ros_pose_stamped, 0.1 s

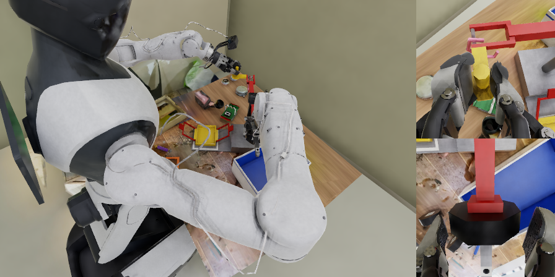R 433 -203 279, 24 27 -93, 76 -65 0, 88. L 623 125 283, 59 -67 -46, -74 -68 4, 16. Camera -6 -477 919, 35 47 -81, 80 -60 0
right_pose: {position: {x: 0.4325, y: -0.2029, z: 0.2793}, orientation: {x: -0.892, y: -0.413, z: -0.169, w: 0.075}}
right_gripper: {position: 0.0880}
left_pose: {position: {x: 0.6226, y: 0.1253, z: 0.2831}, orientation: {x: 0.786, y: -0.332, z: 0.470, w: 0.227}}
left_gripper: {position: 0.0161}

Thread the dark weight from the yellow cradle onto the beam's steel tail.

right_pose: {position: {x: 0.4282, y: -0.2069, z: 0.2911}, orientation: {x: -0.893, y: -0.413, z: -0.164, w: 0.075}}
right_gripper: {position: 0.0895}
left_pose: {position: {x: 0.6231, y: 0.1289, z: 0.2796}, orientation: {x: 0.790, y: -0.330, z: 0.465, w: 0.223}}
left_gripper: {position: 0.0112}
